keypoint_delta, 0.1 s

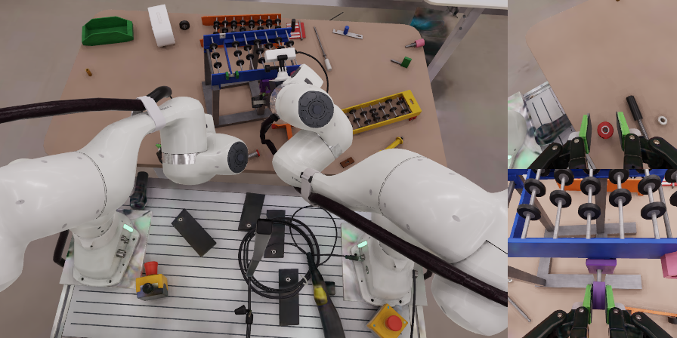R 52 854 586, -20 77 61, 97 8 21, 14. L -241 938 490, -63 64 44, 56 0 83, 32. Camera 1010, 1 92 40, 100 -1 0

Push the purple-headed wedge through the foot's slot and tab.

R500499500485499497515502503 L500500500498500497503500504
